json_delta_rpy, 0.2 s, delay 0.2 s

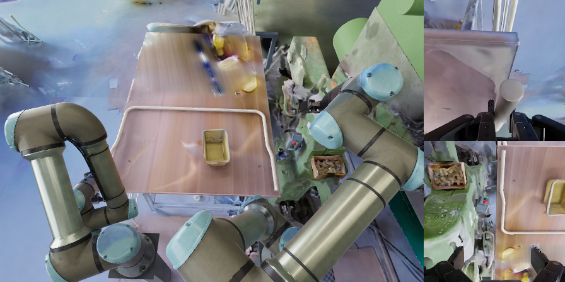R 374 -337 462, 48 1 -88, 0 100 1, 88. L 363 483 23, 76 3 -64, -4 100 0, 18. Camera -167 2 1084, 56 0 -83, 3 -100 2

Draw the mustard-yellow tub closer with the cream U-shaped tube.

{"left": {"position": {"x": 2.3, "y": 0.0, "z": -0.4}, "grip": 0.00}}
